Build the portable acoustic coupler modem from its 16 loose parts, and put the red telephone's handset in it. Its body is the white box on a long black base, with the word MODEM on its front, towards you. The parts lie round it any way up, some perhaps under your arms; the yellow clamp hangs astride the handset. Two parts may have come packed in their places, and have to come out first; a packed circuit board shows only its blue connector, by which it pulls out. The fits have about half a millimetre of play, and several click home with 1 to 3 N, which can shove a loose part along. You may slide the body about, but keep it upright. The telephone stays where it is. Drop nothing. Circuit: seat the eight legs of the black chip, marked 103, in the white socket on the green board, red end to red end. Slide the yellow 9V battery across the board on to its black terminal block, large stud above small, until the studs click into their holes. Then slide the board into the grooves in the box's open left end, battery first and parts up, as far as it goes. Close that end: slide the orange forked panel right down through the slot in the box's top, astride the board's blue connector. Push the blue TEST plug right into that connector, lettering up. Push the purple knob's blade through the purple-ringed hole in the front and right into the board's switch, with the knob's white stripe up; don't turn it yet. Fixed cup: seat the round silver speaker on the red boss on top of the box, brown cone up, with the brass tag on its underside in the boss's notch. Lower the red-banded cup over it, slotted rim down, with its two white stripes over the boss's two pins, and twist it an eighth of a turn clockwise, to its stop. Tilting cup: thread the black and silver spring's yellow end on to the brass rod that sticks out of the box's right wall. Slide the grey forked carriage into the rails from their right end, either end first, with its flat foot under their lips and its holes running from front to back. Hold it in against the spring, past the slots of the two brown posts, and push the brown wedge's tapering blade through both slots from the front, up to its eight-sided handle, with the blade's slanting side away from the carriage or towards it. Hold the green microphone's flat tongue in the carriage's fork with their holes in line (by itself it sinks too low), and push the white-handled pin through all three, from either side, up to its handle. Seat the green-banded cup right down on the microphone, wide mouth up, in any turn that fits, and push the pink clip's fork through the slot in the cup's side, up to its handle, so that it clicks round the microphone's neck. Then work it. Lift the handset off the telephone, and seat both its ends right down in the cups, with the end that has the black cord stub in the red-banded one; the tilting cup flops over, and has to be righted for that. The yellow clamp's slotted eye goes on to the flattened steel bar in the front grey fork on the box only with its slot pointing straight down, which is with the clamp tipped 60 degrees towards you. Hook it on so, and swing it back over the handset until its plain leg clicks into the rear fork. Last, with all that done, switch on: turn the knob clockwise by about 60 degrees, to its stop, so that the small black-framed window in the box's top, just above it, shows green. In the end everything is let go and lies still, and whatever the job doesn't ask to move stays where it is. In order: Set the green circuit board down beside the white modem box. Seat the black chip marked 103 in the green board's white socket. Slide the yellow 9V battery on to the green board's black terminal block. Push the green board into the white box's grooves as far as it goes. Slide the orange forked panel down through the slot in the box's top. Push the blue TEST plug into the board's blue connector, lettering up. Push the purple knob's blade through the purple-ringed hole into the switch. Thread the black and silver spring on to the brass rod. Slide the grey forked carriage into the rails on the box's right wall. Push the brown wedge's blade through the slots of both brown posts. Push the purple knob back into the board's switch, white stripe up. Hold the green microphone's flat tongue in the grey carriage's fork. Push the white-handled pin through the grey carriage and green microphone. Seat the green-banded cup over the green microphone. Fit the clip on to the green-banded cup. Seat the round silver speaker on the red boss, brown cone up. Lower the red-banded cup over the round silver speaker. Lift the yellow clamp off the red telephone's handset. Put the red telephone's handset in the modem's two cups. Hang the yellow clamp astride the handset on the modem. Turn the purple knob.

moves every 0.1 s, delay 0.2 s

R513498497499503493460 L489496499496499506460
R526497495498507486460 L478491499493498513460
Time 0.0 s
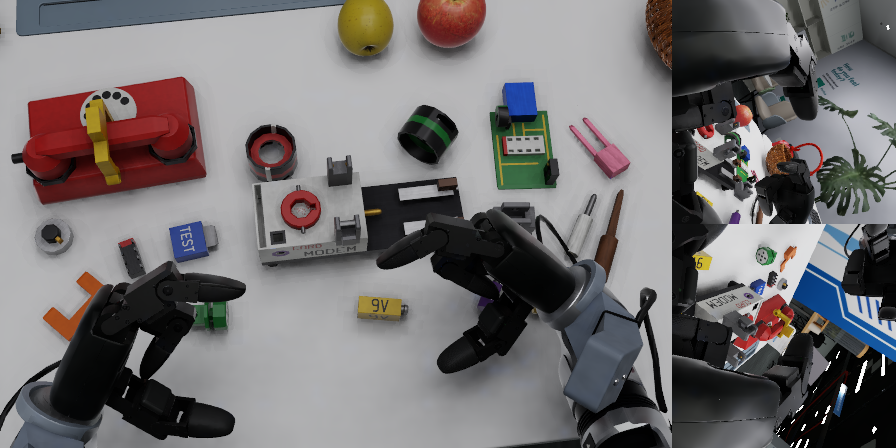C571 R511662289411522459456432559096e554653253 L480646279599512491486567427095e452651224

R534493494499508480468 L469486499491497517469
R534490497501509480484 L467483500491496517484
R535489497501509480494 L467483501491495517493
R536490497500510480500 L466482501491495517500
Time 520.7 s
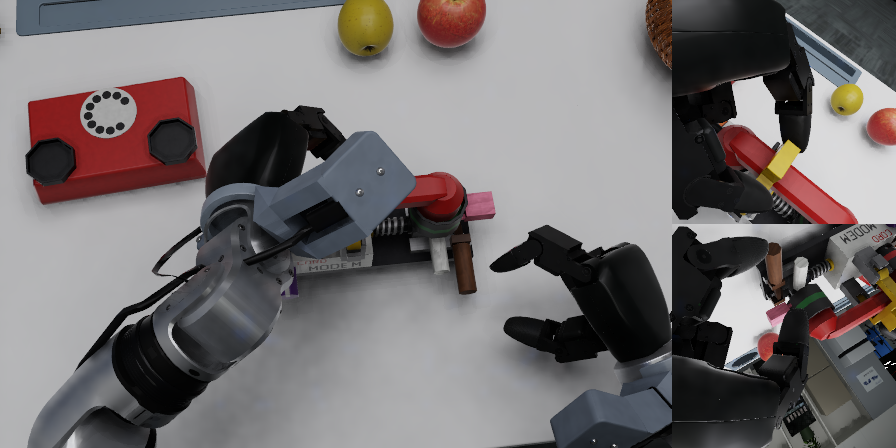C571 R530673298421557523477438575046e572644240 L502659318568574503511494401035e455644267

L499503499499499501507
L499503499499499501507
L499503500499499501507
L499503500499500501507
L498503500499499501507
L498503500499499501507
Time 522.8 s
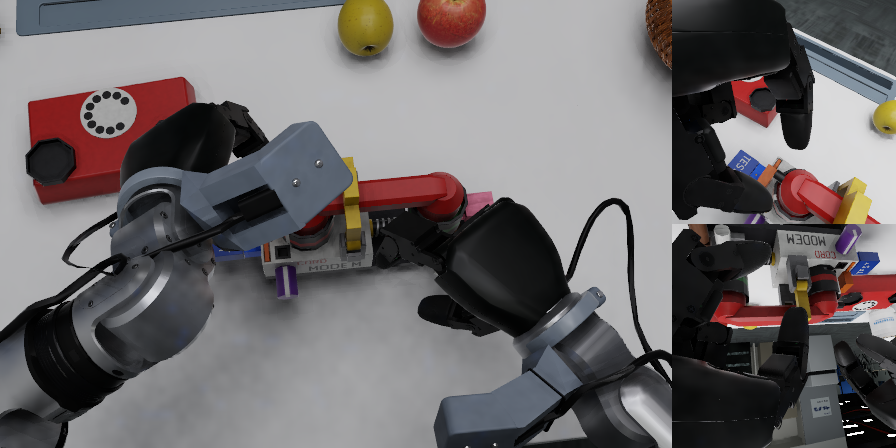C571 R506664297448583519436447556042e568647246 L483656314550586494509488401038e440633266

R478502499505493486500 L469502492501506508500
R478503498506494486500 L470500491501506507500
R479504499506494486500 L469499491501506507500
R480505499506493486500 L468498492502506507500
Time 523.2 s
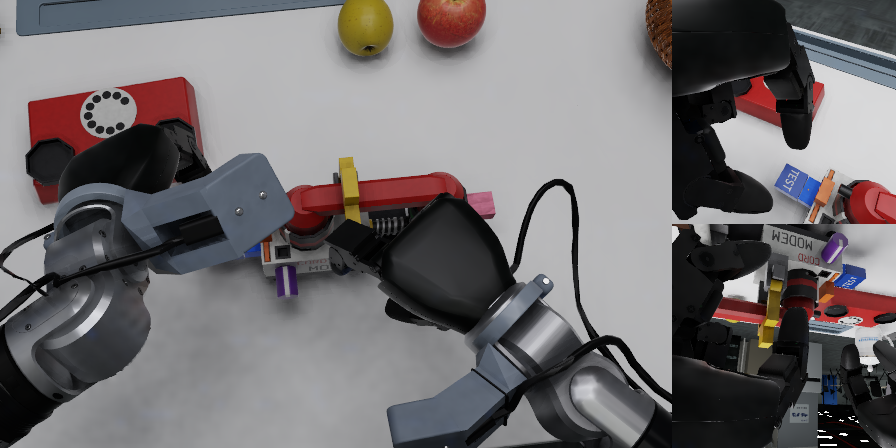C571 R499665297460590520424456547042e564649252 L471659309540591488506484401038e432626259

R481507500505493485500 L469493492503506507500
R481508500505493485500 L468490492503505507500
R482508500506494486500 L468488492503505507500
R484509500506494486500 L475479489502505506500
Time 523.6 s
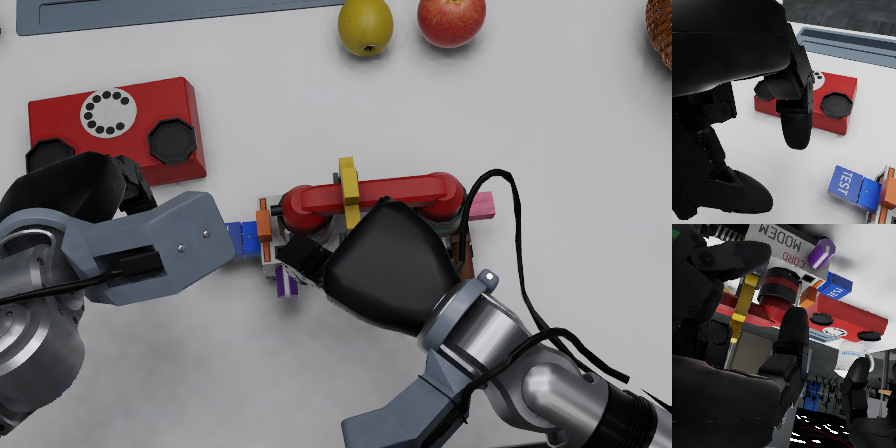C571 R493668296473594523414466538042e559650257 L458661303530594483503481402038e427617250

R484509500506493485500 L481470486502505506500
R485507500506494486500 L487468487502505505500
R484509500507492484500 L497478495504504502500
R483510500508491482500 L503487503504503499500
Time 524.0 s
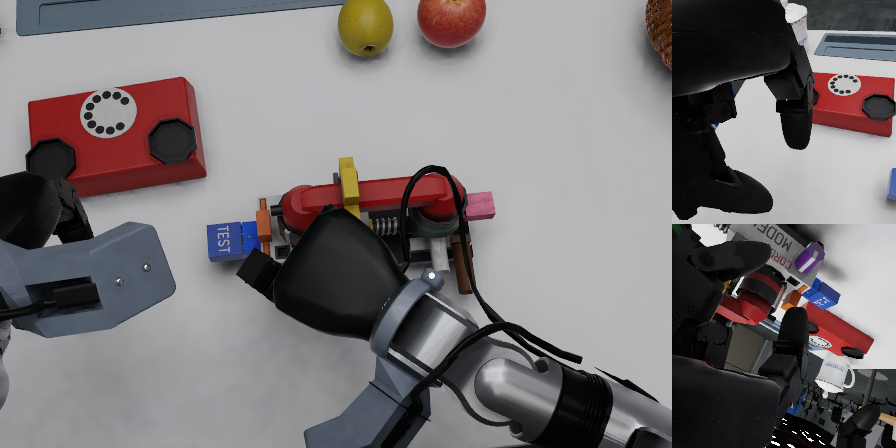C571 R488671296487595527407479530042e553650263 L448655296519596479502478402038e425607242

R483511501508490480500 L504493506504502498500
R484511500508490479500 L501494505503501499500
R487511501508490479500 L501494505503501500500
R488510501508490479500 L500495505503500500500
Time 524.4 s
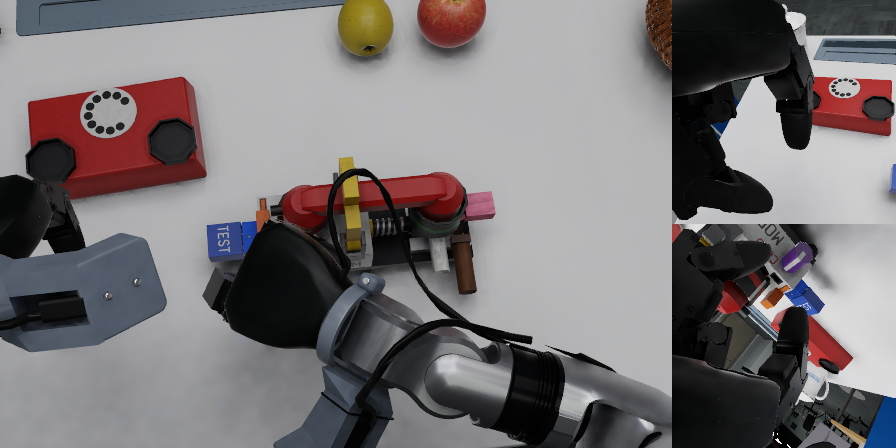C571 R484675296505594534402498518042e547649268 L449653295520596480499480402038e426601240

R491510502508490479500 L499496504
R491508502509490480500 L500497503
R494508502509490480500 L500498502
R494506502509490480500
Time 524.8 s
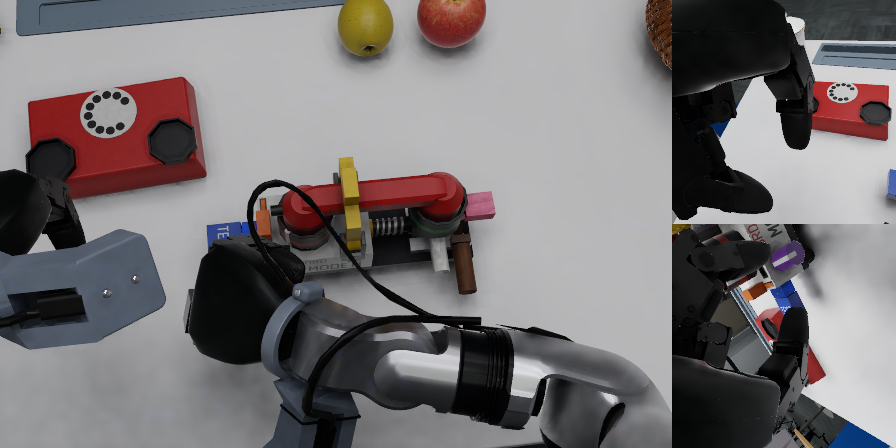C571 R482679296522587544402521507042e540646273 L449651296520596482499482402038e426601240

R496505503509490479500e482487513
R497504503509490479500
R500505502508490479500
R501506501506490480500
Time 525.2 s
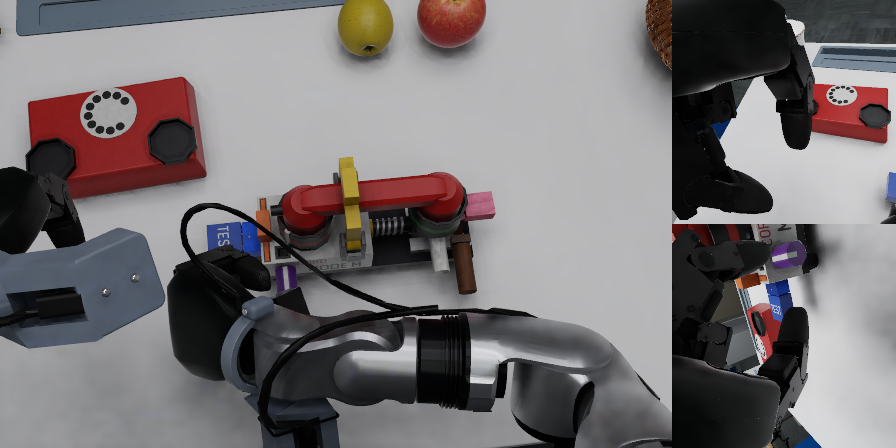C571 R482681298536574556410544499042e534643277 L449651297520596482499482402038e426601240

R502504503507490480500
R502504503507490480500
R500502502505493487500
R500500502503497494500
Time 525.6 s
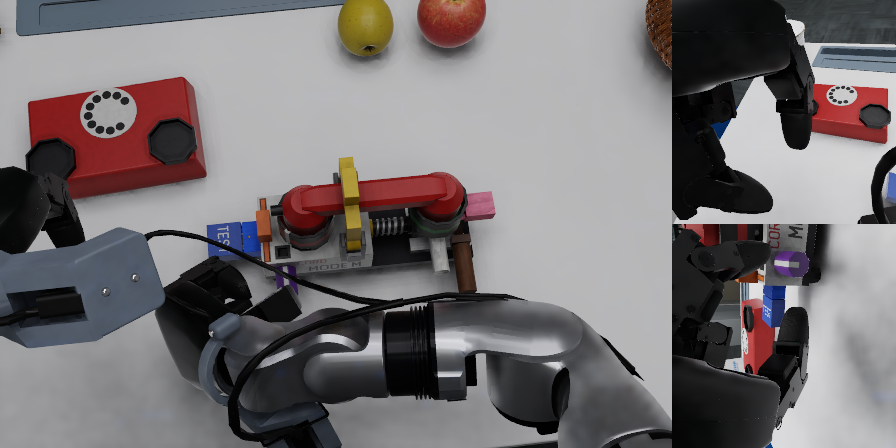C571 R484684299545559568425565493042e529639279 L449651297520596482499482402038e426601240

R499498502
R497497502
R497496502
R497496502
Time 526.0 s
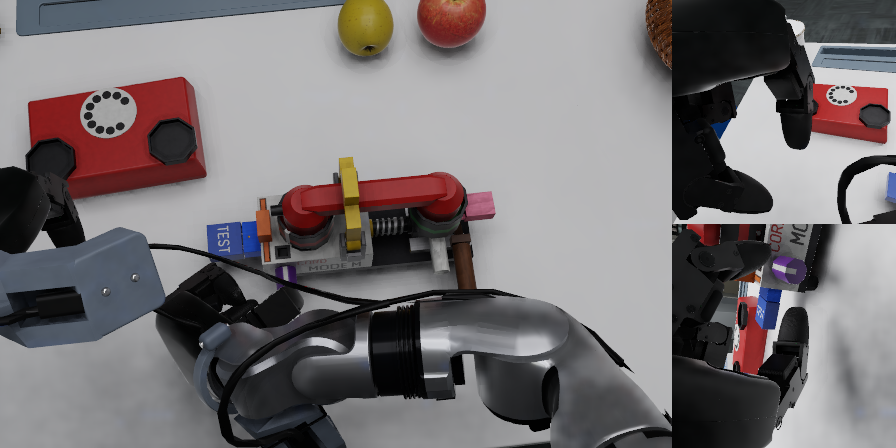C571 R484684299546556569427568493042e528639279 L449651297520596482499482402038e426601240

R497497501
R498498501
R499499501
hold
hold
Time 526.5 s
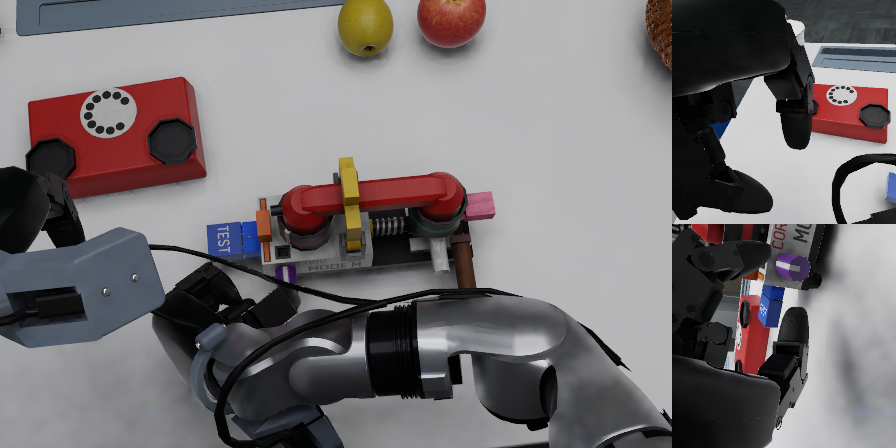C571 R484683299546556569427568493042e528639279 L449651297520596482499482402038e426601240

hold
R503503503501500500494
R506506505501500500494
R508508506501500499495
R508508504
R506506503
R506506502
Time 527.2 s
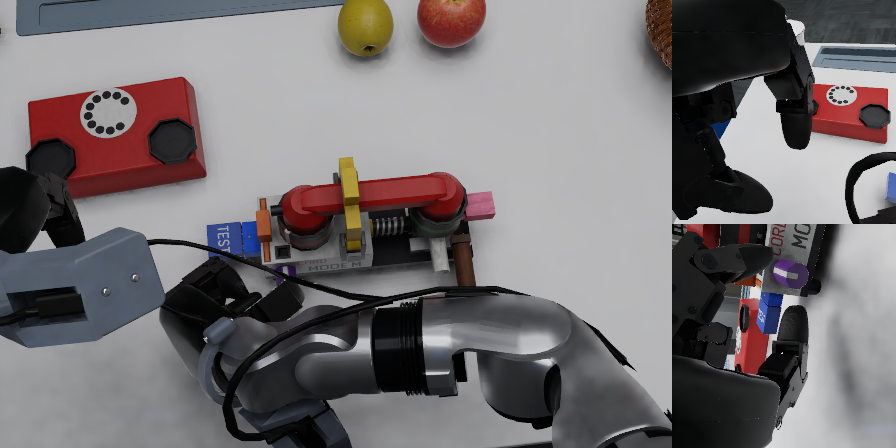C571 R485685301546555570427568494038e529639279 L449651297520596482499482402038e426601240

R506507502
R507508503
R506507503
R504505501
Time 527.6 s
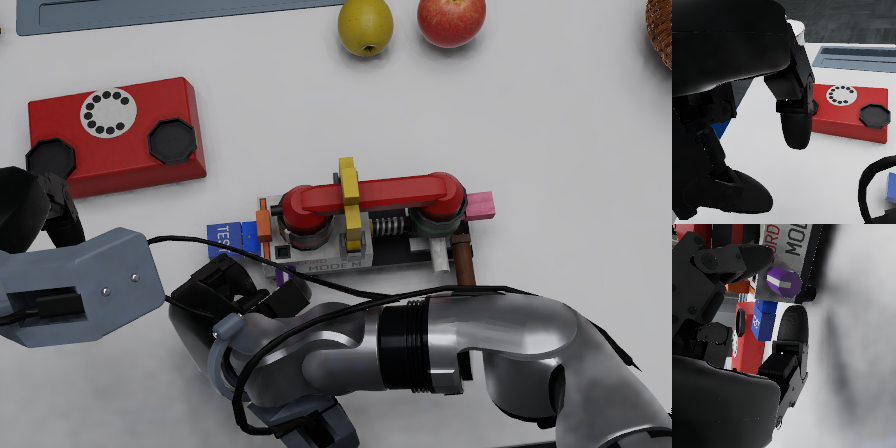C571 R487686302546555570427568494038e530639279 L449651297520596482499482402038e426601240

R502503500
R502502499
R502502499
R502502499
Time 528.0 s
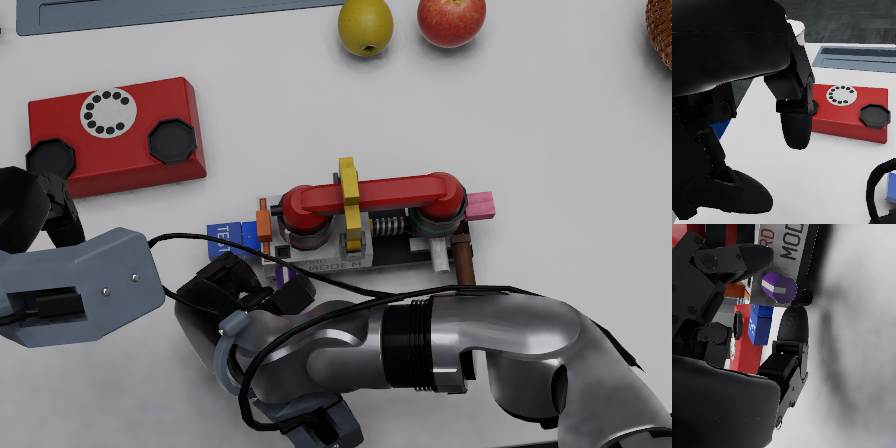C571 R487687303546555570427568494038e530639279 L449651297520596482499482402038e426601240

hold
hold
hold
hold
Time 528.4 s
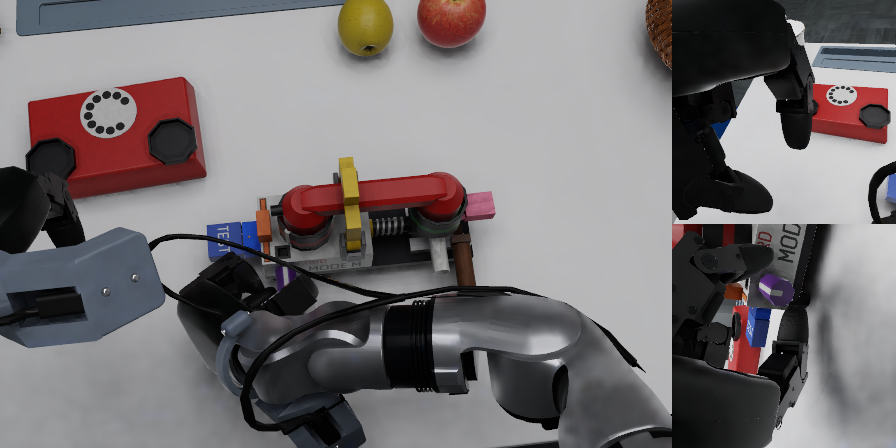C571 R488688303546555570428569494038e530639279 L449651297520596482499482402038e426601240

hold
R499500500500500500470
R500500500500500500470
R500500500500500500478
R500500500500500500491
R500500500500500500491
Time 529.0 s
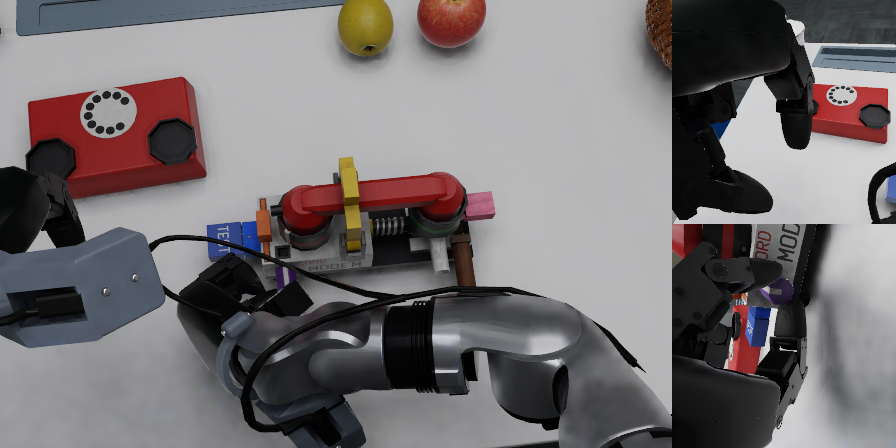C571 R488688303546555570427569494018e530639279 L449651297520596482499482402038e426601240

R500500500500500500492
hold
hold
hold
hold
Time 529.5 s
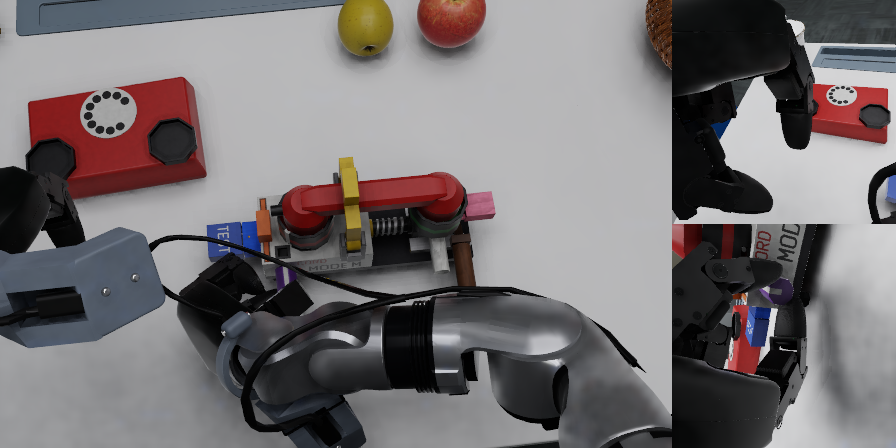C571 R488688303546555570428569494018e531639279 L449651297520596482499482402038e426601240

R500500502
R500499503
R500499503
R500499503
R500499503500500508490
R500499503499500515490
R499498503499500521490
R500498503500500521490
R499497503500500522490
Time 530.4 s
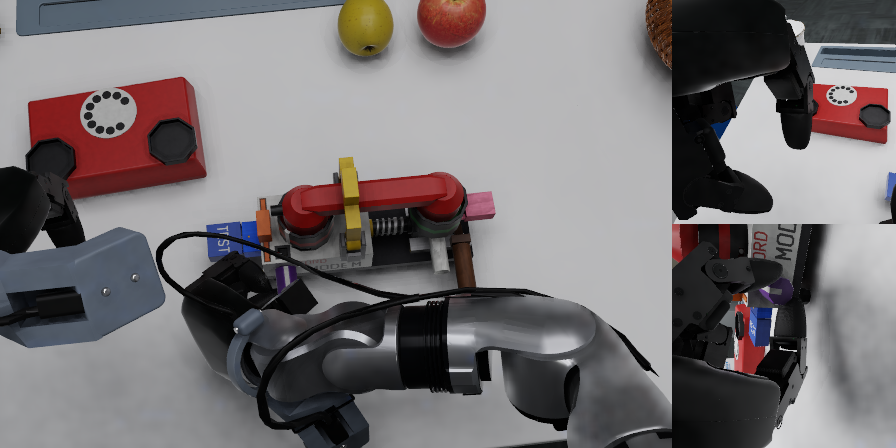C571 R488688303538562569419559492018e535641279 L449651297520596482499482402038e426601240

R499497503500500521490
R499497503500500521490
R500497503500500521490
R500497503500500522490
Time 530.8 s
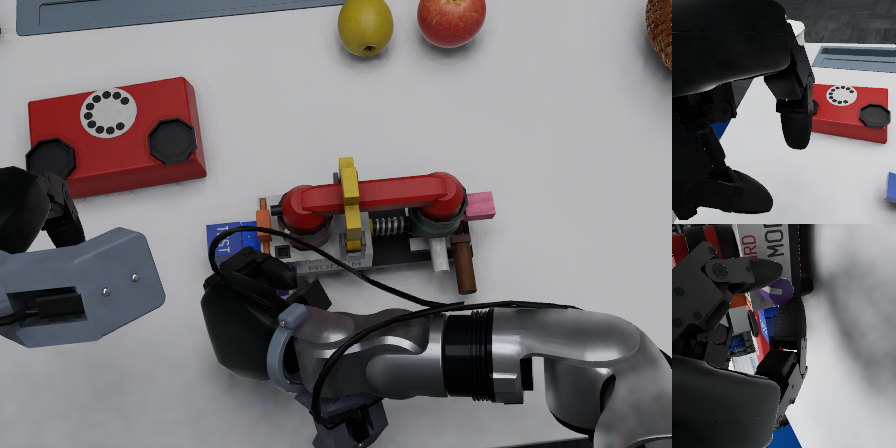C571 R487688302522571567407537491018e542643277 L449651297520596482499482402038e426601240

R500497503500500522490e514502495
R500497503500501521490e511501495
R500497503499501521490
R500497503499501522490
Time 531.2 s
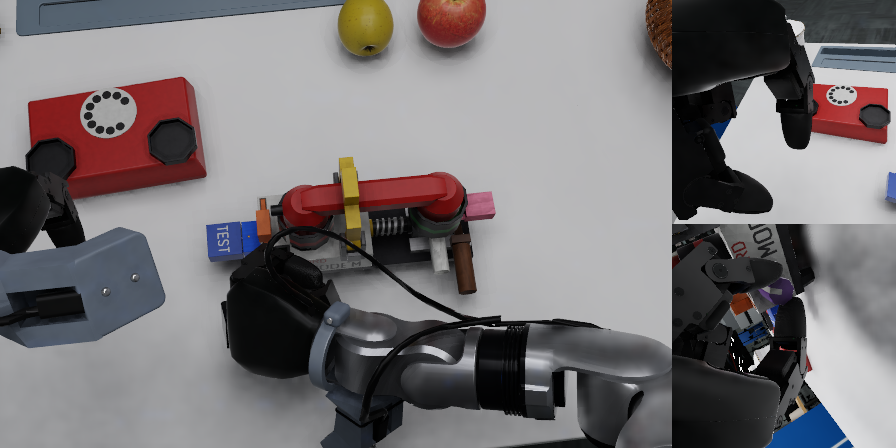C571 R486688302500575566401509490018e548645273 L449651297520596482499482402038e426601240

R500498503499501522490
R500498503499501522490
R500498503499501521490
R501498503499501518490
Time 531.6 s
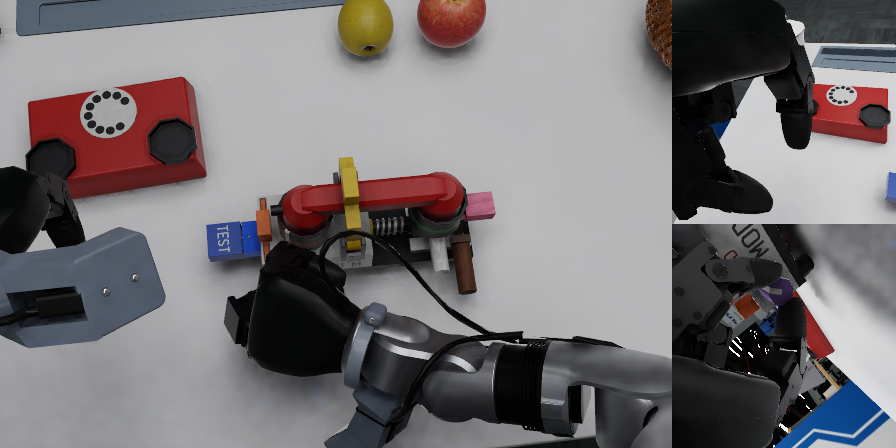C571 R485688302484575564401487490018e550647270 L449651297520596482499482402038e426601240

R501498503499501515490
R500498503499501513490
R500498503499501512490
R500498503499501512490
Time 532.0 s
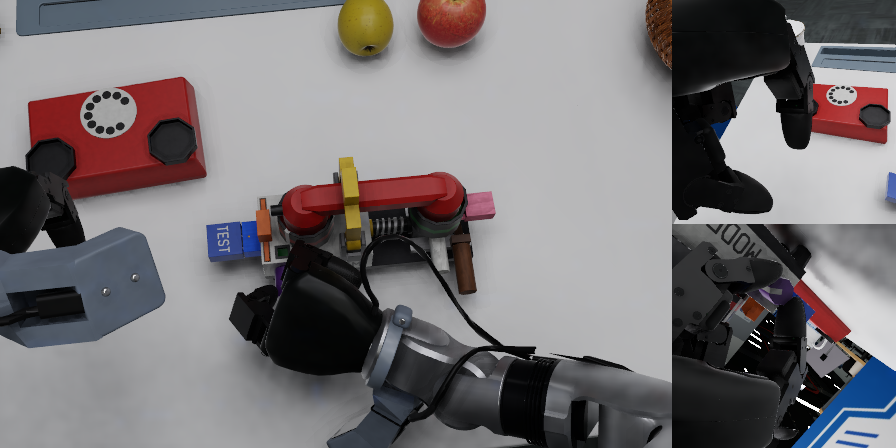C571 R484688302470572563406469490018e550649267 L449651297520596482499482402038e426601240

R500498502499501512490
R500498502499501509490
R500498503500501505490
R500499502
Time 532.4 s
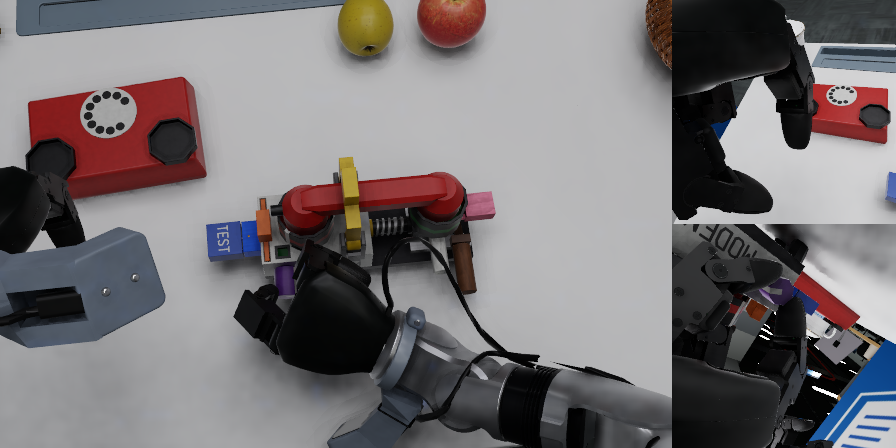C571 R483687302461568562410457491018e550650265 L449651297520596482499482402038e426601240

R500499502
R500499502
R500499502
R500499502
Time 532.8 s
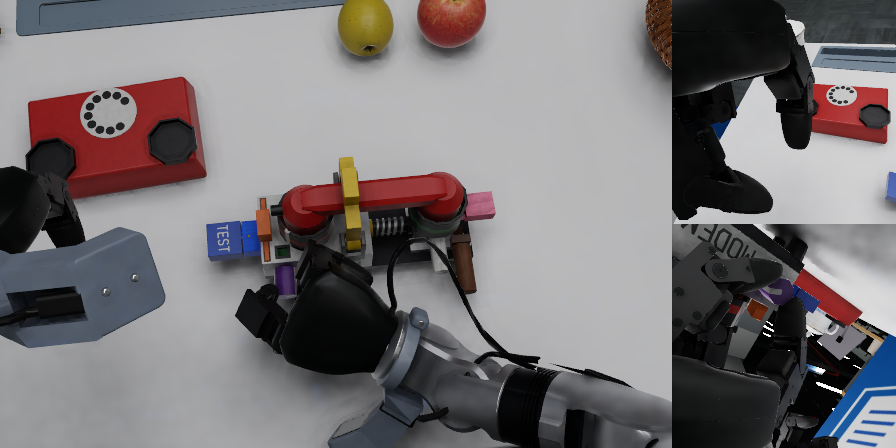C571 R483687302460568562411456491018e550650265 L449651297520596482499482402038e426601240

R500499502
hold
hold
hold
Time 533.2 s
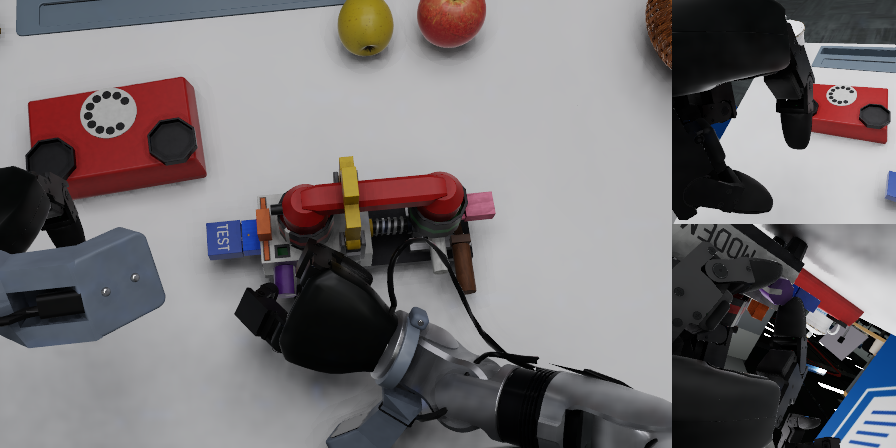C571 R483687303460568562411455491018e550650265 L449651297520596482499482402038e426601240

R500499501500500500520
R499500500500500500520
R499500500500500500516
R499503496499498499511
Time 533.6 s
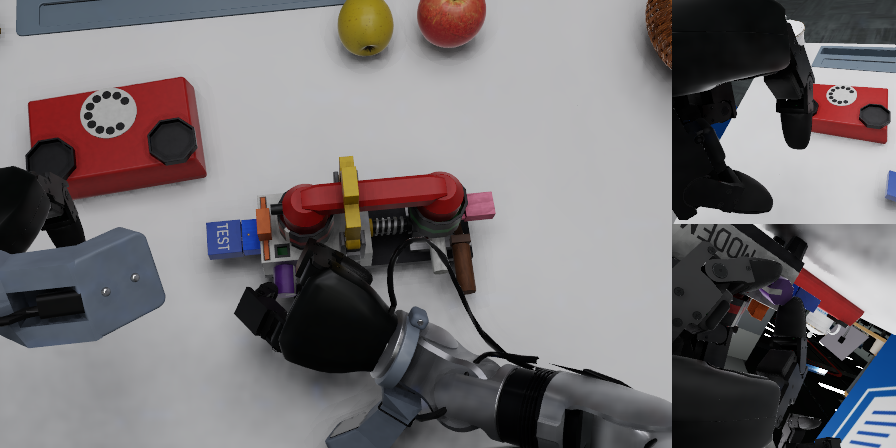C571 R483686304461567563411455492022e550650265 L449651297520596482499482402038e426601240

R502497493499498499508
R505491490499498499506
R509478487498500501505
R511470485496501502505
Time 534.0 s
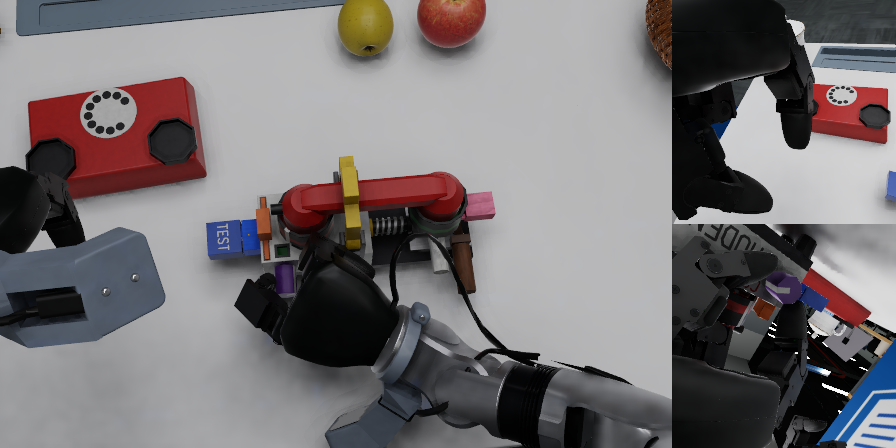C571 R485685304462567563410456493028e552649265 L449651297520596482499482402038e426601240

R514462489494505503505
R516457495492508504505
R522453499490511505505
R529452501489512505505
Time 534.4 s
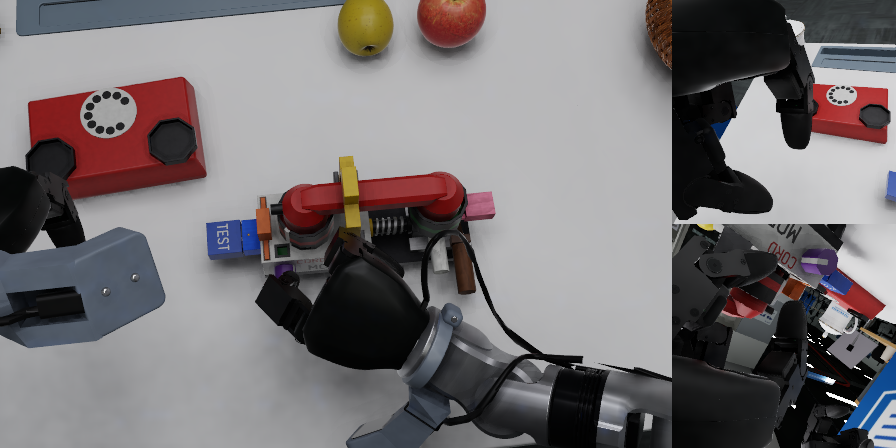C571 R491674302465571562411455501028e561645264 L449651297520596482499482402038e426601240

R534452501489512505505
R537454501489512505500
R538464499490510505500
R537472497492509504500
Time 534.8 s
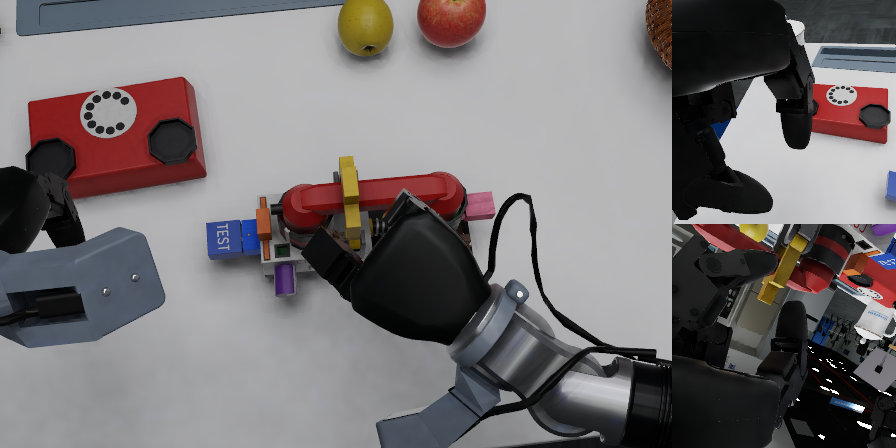C571 R503659304473577557414454521029e572637263 L449651297520596482499482402038e426601240

R533479497493507504500
R533487494495506504500
R535495492495506503500
R535500491495505502500
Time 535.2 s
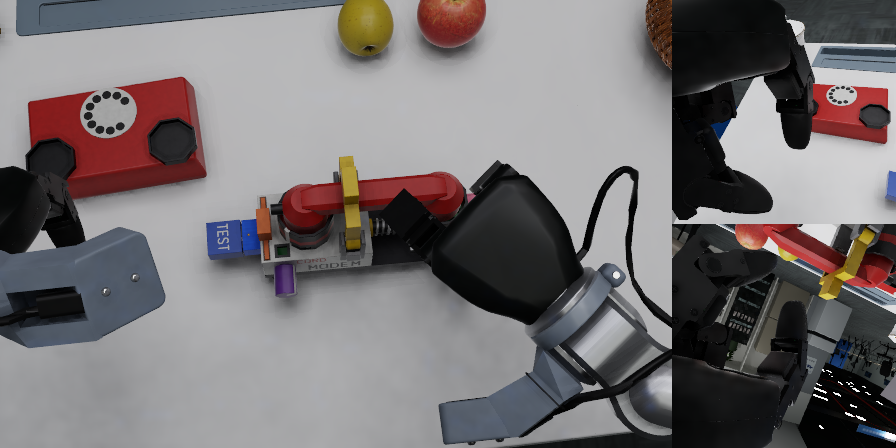C571 R517651304476582553419454535029e580626257 L449651297520596482499482402038e426601240

R531506490497504502500
R529514488497503503500
R528519488498502502500
R528524488498502500500
